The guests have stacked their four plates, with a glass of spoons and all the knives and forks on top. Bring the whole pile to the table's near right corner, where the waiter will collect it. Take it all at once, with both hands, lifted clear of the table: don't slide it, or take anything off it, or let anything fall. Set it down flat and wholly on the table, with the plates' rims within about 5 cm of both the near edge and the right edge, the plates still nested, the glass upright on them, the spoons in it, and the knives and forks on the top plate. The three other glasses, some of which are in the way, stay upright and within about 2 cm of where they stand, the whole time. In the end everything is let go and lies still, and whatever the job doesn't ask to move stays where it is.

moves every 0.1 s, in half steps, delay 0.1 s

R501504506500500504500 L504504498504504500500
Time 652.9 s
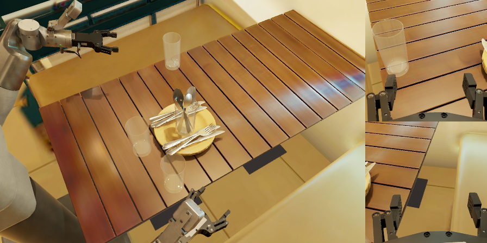C556 R518658300569525568570501429071e408685247 L443655440594525521522501402070e337683378

R501508510501498506500 L507508493508508499500
R504516522503496512491 L517522489516514499491
R507524530504496518491 L523530484524520496491
R507526538504494520488 L526540480526524498489
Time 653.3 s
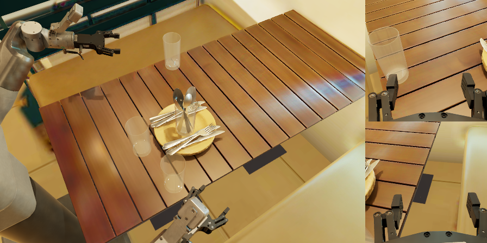C556 R519661303566529569571506430066e410685247 L445656439596521517515511402065e335683378

R507526538504494522493 L527542482528526500493
R507526538504494522491 L527540482528526498491
R507526538504494522493 L527540482528524498494
R505526538504492522490 L528538480528524498491
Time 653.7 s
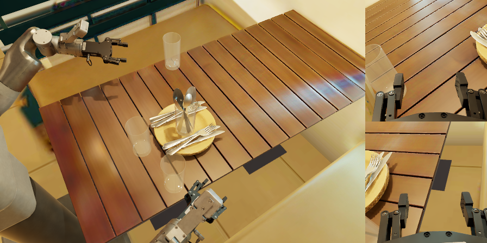C556 R520667310558537573572520433054e416684250 L451663435599516503497532405053e332681382

R505526538504492522493 L529536482528526498494
R507526538504494522491 L529534484528526498491
R507526538504494522494 L527534484528526498494
R505526538506494522491 L527532482528526496491
